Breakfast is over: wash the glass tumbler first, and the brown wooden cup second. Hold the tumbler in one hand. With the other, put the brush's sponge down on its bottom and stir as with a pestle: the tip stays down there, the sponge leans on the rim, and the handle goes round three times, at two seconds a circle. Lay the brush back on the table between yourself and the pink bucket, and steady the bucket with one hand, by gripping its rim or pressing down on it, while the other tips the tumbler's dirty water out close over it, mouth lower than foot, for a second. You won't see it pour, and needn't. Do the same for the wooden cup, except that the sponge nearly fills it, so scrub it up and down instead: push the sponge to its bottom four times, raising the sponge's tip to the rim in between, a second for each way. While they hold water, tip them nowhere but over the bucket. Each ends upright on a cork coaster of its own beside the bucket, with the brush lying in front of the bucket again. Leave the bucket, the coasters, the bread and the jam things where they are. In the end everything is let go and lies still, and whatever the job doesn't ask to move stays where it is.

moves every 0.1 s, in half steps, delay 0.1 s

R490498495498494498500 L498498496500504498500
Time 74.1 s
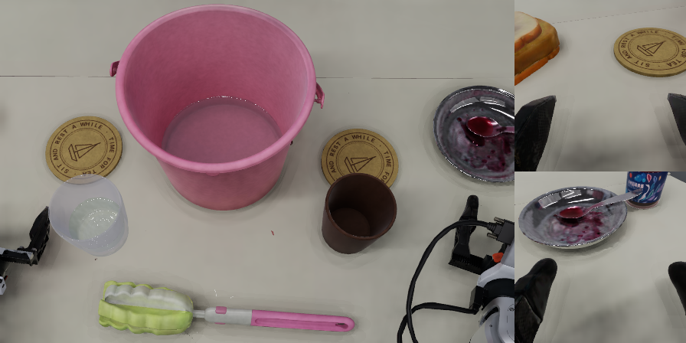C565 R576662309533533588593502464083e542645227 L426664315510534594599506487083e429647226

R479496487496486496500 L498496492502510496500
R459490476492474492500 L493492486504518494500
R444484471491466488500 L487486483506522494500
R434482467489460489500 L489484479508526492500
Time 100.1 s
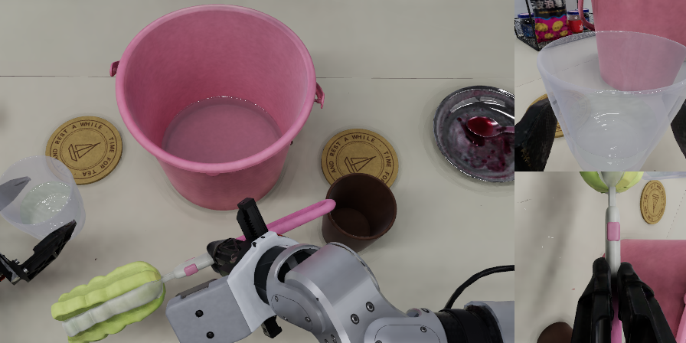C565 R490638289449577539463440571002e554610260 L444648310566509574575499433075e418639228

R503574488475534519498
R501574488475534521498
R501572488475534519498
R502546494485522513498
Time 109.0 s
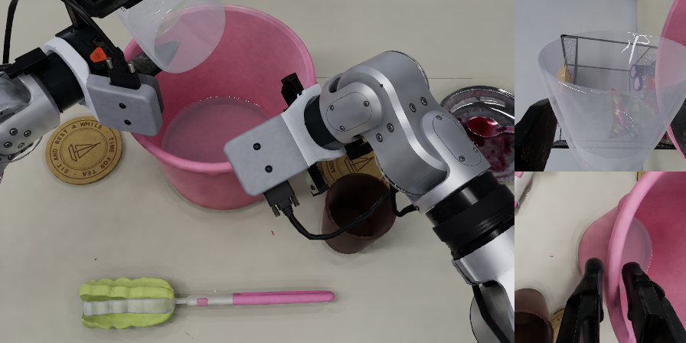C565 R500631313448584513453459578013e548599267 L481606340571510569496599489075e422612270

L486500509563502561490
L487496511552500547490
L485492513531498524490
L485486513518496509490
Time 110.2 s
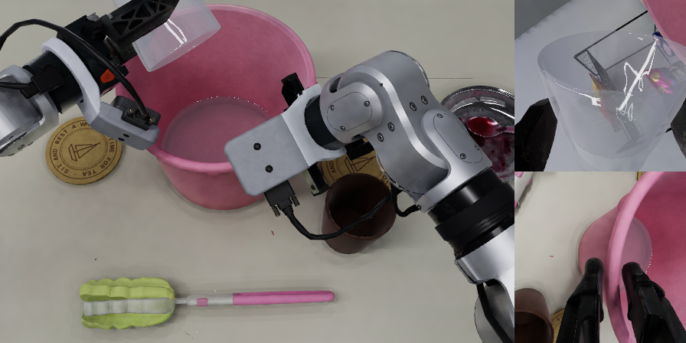C565 R500631313448584513453459578013e548598267 L480606341570510571458586529075e421608270

L500500500485498485490
L500500500471498471490
L502498500449494446490
L504498500434494431490
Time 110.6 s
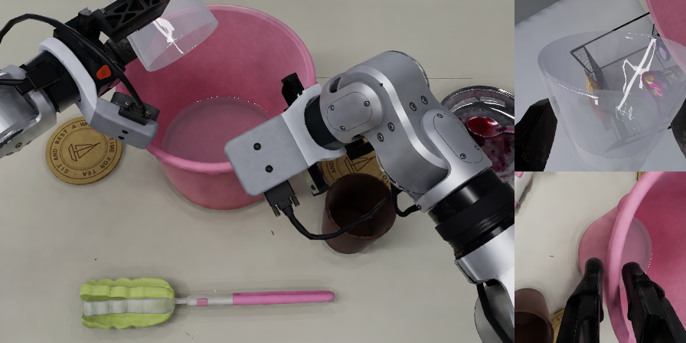C565 R500631313448584513453459578013e548598267 L479607341569510571467593518075e421609269

L504496498422492418490
L508492496417492410490
L508490494415492406490
L510492492415494406490
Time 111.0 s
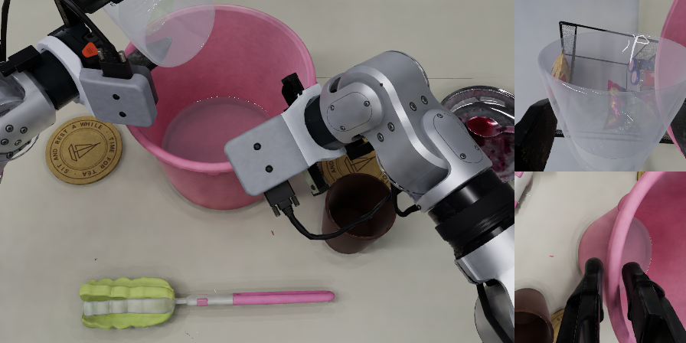C565 R500631313448584513453459578013e548598267 L478607342568510573515595472075e423614269

L510492492419494412490
L512492491424496418490
L511494489434498427490
L511494489443498435490
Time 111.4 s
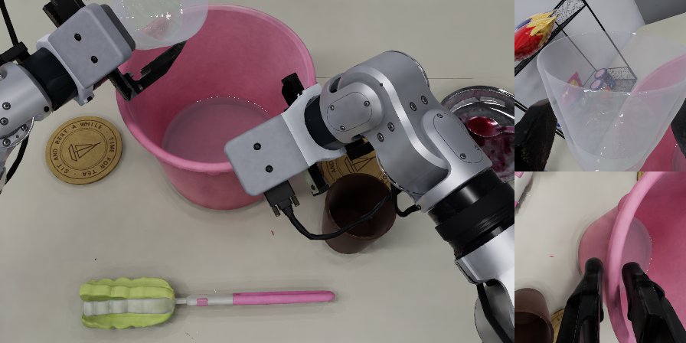C565 R500631313448584513453459578013e548598267 L478607342568511573559551438075e426619270

L481492489466492458490
L453488486485488475490
L443486487499488490490
Re500488500 L443486487504486492490
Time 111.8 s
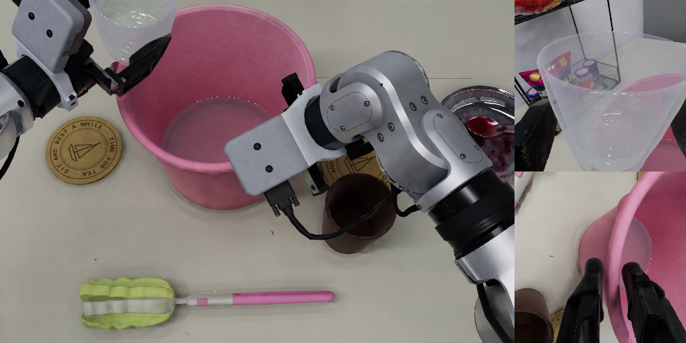C565 R500631313448584513453459578013e548598267 L472608341564512576574519436075e426621268

Re500488500 L441488485504486492490
L433494485504482492490
L435504487504480492490
L439516487503480490490
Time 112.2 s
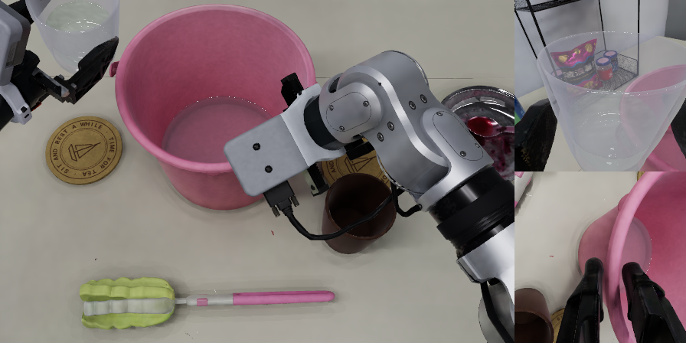C565 R500631313448584513453459578013e548597267 L460609340555511583581515444075e421623264

L441522489503480490490
L456532492506480492490
L470540494508480492490
L484548495508482494490
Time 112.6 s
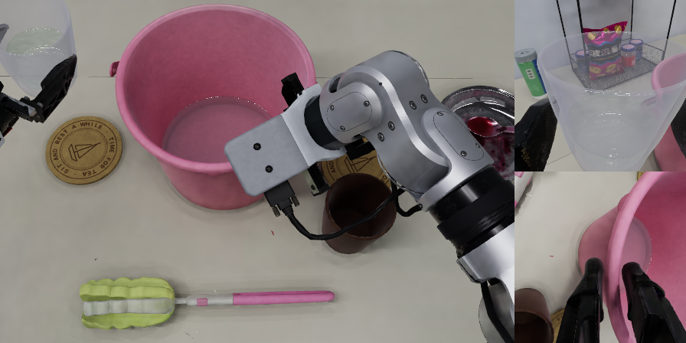C565 R500631313448584513453459578013e548597267 L447618339540512591591507459075e419629256

L492556496506484496490
L504556500508486498490
L510562499508488498490
L516572499506488498490
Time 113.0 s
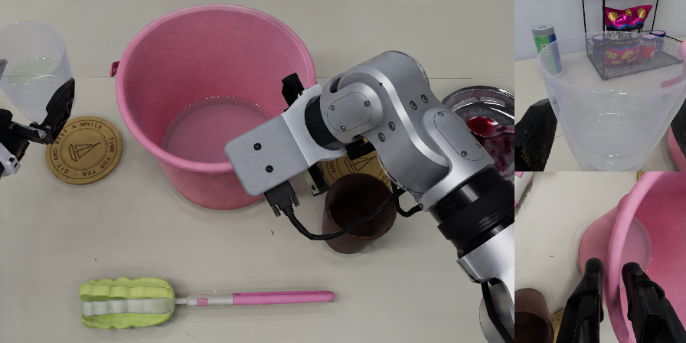C565 R500631313448584513453459578013e548597267 L443630339528511595596502471075e422636251

L518572499506490498490
L520568499506490498490
L520540497506498502490
L524532497508502504490
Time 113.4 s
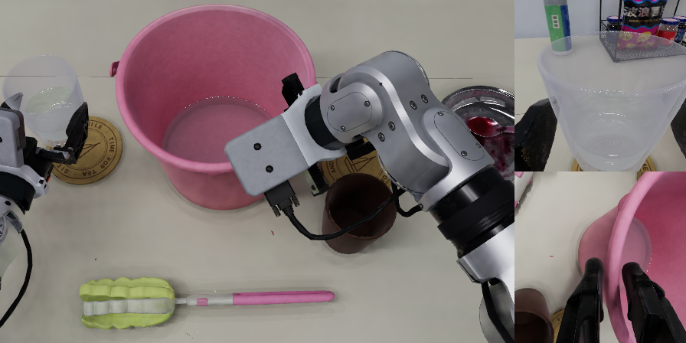C565 R500631313448584513453459578013e548597267 L441644339518513598598498482075e427642248

L524528497508504504490
L526534497508504502490
L528530495506506502490
L530520495508508502490
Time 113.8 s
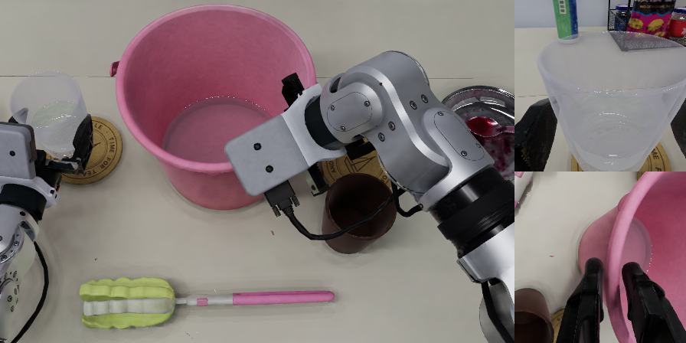C565 R500631313448584513453459578013e548597267 L440652339513513598599498487075e430644247

L532510494508510502490
L532506496508510504490
L532504496508512504490
L534504496508512504490
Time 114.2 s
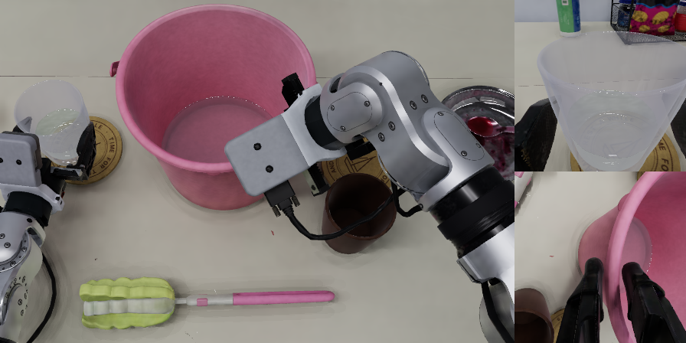C565 R500631313448584513453459578013e548597267 L440655339512513598599497488075e432644247

L534502496508512502490
L536500496510512501490
L536500496508512502490
L536500496506512504490
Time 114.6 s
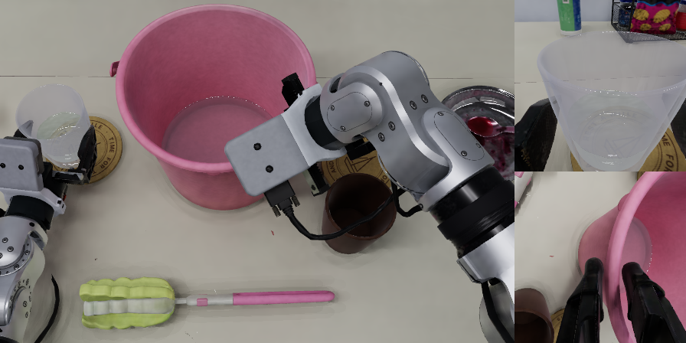C565 R500631313448584513453459578013e548597267 L440658339512511599599498488075e433645247

L536500496504512504490
L536498494502512502490
L536498494502512502490
L536498494502512502490
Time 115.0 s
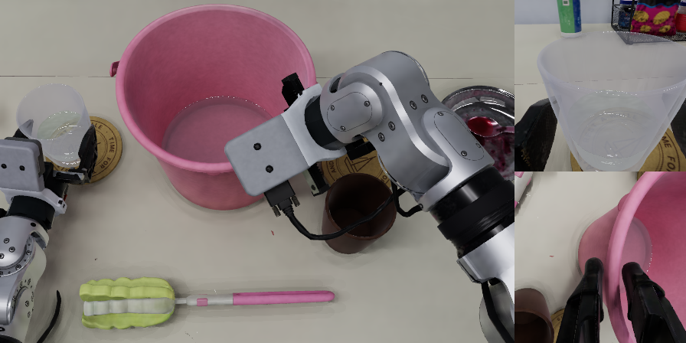C565 R500631313448584513453459578013e548597267 L440658340512510599599498488075e433645247

L528500495502510502490
L520500495502506502490
L510498498
L504498498
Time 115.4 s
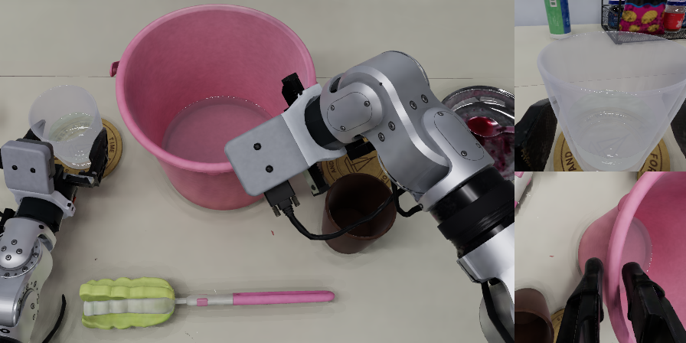C565 R500631313448584513453459578013e548597267 L444658339516510598599499484075e433645247

hold
hold
hold
hold
R500498500500500500540 L498498500500500500514
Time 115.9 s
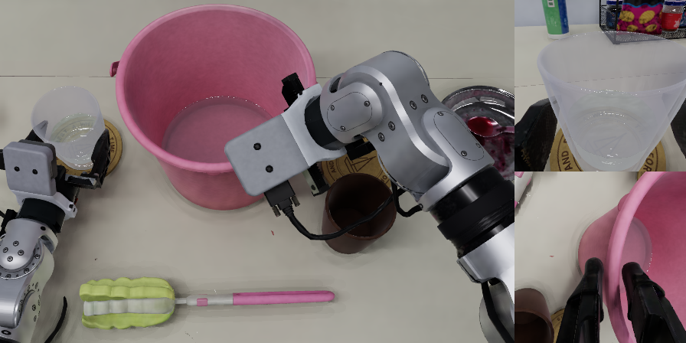C565 R500631313448584513453459578013e548597267 L444658339517510598599499483075e433645246

R502498500500500500540 L498498498500500500509
R514482495500500500540 L495498478500500500508
R526468493500502500540 L488502459
R535466486499508510528 L491494438496502502500
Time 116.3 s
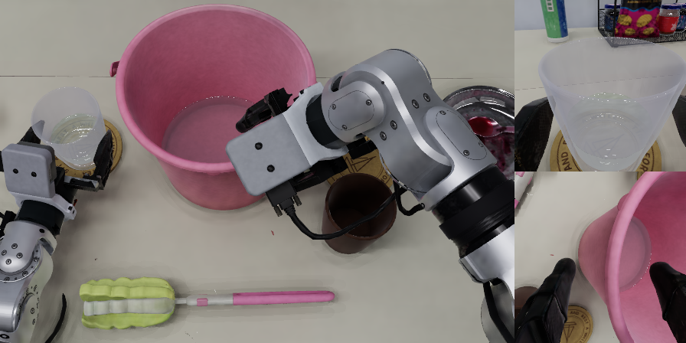C565 R501629313448584514453459578061e549596266 L444657337518508598598500482082e432645244

R539474480497514518515 L494480430494506502500
R537482478497516520500 L499474434494508504500
R533492478495518522500 L511460441490514506500
R533498478495520526500 L523452447487520511500
